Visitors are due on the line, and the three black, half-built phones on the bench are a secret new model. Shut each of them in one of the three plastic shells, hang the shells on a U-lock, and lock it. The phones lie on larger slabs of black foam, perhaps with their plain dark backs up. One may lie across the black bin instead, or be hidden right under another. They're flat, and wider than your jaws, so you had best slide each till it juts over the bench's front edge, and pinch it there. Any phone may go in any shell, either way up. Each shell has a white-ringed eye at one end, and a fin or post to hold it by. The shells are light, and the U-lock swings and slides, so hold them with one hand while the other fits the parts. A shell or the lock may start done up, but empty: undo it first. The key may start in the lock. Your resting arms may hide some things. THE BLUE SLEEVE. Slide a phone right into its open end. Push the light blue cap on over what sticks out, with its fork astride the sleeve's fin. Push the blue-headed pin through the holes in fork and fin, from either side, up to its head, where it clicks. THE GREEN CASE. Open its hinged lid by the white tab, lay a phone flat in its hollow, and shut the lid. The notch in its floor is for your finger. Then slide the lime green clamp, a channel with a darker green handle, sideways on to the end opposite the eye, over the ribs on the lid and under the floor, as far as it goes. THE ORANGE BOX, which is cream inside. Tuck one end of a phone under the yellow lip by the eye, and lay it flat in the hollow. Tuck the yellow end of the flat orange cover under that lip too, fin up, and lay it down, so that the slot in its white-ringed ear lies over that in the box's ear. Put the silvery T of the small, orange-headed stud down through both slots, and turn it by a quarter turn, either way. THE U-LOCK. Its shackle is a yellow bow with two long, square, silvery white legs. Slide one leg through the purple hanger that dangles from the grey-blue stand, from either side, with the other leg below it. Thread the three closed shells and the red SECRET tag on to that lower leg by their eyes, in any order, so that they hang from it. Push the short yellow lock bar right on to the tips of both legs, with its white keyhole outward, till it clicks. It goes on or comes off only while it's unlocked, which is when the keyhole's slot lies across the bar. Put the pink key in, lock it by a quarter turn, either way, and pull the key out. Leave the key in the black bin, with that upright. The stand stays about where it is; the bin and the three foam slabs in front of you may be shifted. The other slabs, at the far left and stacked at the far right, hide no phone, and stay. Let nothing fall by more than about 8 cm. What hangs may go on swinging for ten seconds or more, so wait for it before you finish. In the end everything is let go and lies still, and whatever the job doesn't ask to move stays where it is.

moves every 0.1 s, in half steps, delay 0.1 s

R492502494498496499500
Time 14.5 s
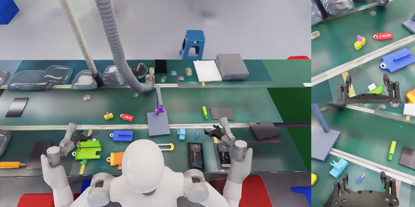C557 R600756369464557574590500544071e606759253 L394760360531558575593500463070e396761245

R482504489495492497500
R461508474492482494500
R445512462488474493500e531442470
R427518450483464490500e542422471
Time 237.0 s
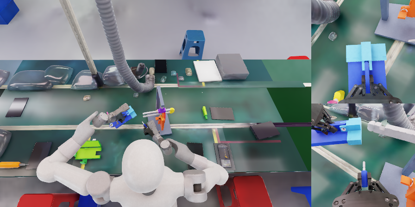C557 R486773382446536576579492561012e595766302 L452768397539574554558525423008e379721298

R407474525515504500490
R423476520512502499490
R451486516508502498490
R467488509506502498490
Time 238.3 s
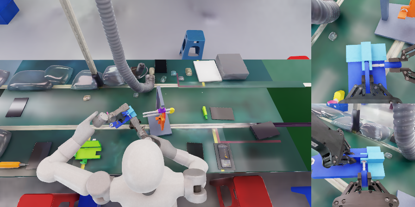C557 R464767390448527581580483557012e572772313 L452768397539574554558525423008e379721298

R491494511
R493496506
R497498503
hold
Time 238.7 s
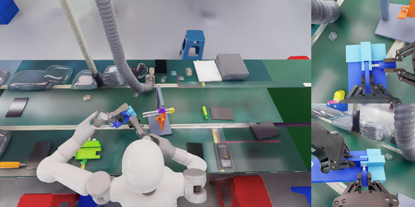C557 R462766392448527581580483557012e570772315 L452768397539574554558525423008e379721298

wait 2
R495496506
R492494509
R491492513
R489492514
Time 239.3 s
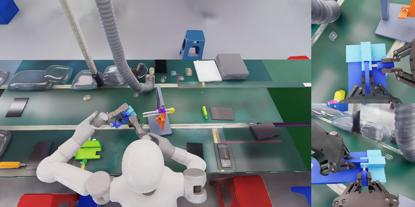C557 R461766393448527581580483558012e569771315 L452768397539574554558525423008e379721298

R489492514
R489492512
R494494508
R497496503
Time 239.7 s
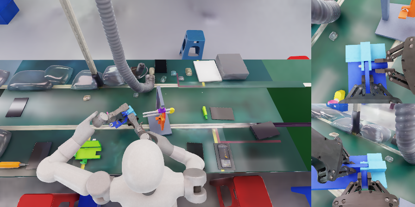C557 R459765396448527581580483558012e567771317 L452768397539574554559525423008e379721298

R500496500
R500496500
R500496500
R500496500
R500496500
R500496500
hold
R500498500500500500514
R498498501500500500513
R498498501500500500510
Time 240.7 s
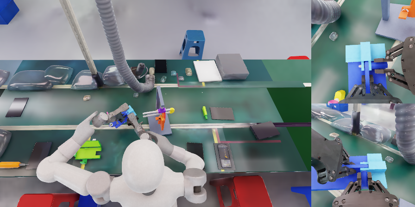C557 R459764396447527581580483558018e567771317 L453768397540574554558525423008e379721298

R500504500 L490498509
R502506499 L492500507
R500506500 L493500506
R500504500 L497500503
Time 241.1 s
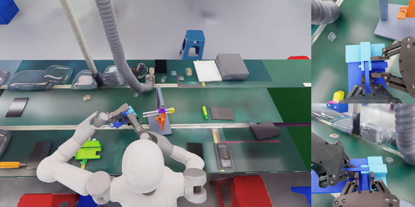C557 R459764396447527581580483558024e567770317 L453768397540574554558525423008e379721298

hold
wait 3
R507498490
R514494477
R529490463
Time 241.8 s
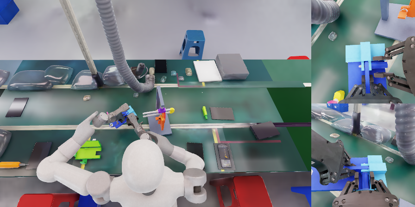C557 R459764395447527581580483558024e567771317 L452768397539574554558525423008e379721298

R537486454
R546496464504506505510
R551506475509508508510
R570524476510512507540 L501498498507508502493
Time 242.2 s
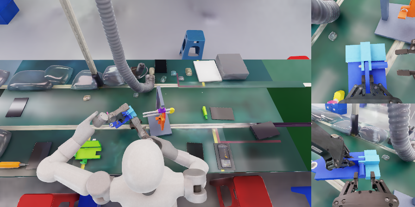C557 R467762387449524582582484556030e574773311 L452768397539574554558525423008e379721298

R587530477514518511538e568510424 L505500494513514502493
R583528476517514508525e566502427 L511504486526524505493
R574524474518510503507 L513506482537534506493
R564502477524504495500 L516510475542540507493
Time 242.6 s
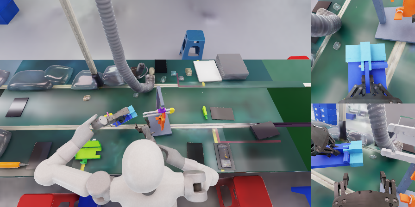C557 R483765383456509589588483545069e588773299 L454766397546566560546540421008e377721294

R556488478528500488500 L516512475544542508493
R549464475538492479500 L515512473544542508493
R542450473544486471500 L514512475544542508493
R538438474548484465500e572430491 L511512480545542512493
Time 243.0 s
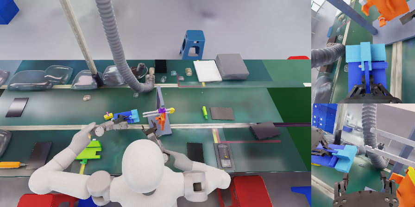C557 R493761379455494589585467541070e600766294 L458767393561549563521566428008e375722286

R535432475550482463500e568424489 L513512482546542514493
R543448481542486471500 L514512485546540516493
R547460484536492479500 L517512487547538520493
R552482485525496486500 L518512489548536522493e506526515
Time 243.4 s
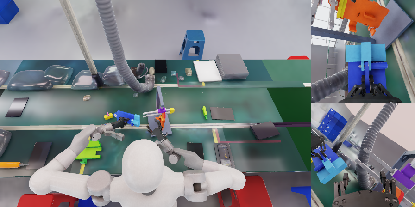C557 R502748373441476577567433532070e615750292 L462768388577534554489591459008e375724286

R555494488517498495500 L518512491548536523493e509528516
R568518491509502504500 L517510495547534524493
R579534492503506512500 L518506497545532525493
R579546494499506511500 L518504497546532522493
